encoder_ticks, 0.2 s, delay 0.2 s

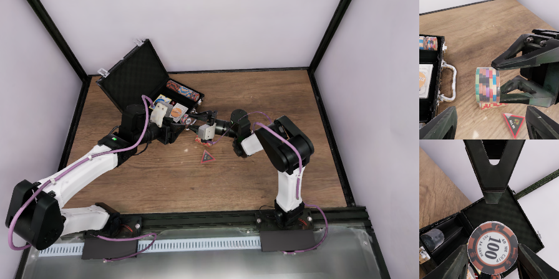R joints 28 111 41 72 -46 -56, 335 14 177, 27 96 2, 51 -16 85, 39. L joints -31 73 46 -4 17 -7, 309 65 204, 57 -67 -49, -65 -72 24, 57. Camera -162 -44 923, 49 -1 -87, -4 -100 -1
2372,3306,2517,2864,1523,1413,39,1699,2874,2566,2006,2243,1972,57

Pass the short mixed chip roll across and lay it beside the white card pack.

2373,3304,2517,2861,1527,1411,29,1699,2875,2572,2001,2243,1974,56
